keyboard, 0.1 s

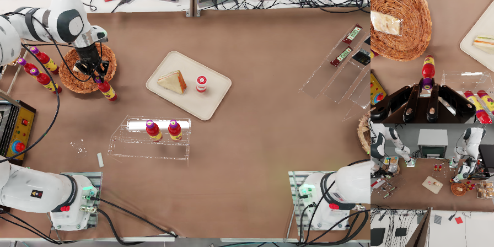R -394 821 489, -1 94 -35, 100 0 -2, 29. Camera 1008, -3 94 33, 100 3 0

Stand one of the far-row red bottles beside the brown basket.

> f3 x29
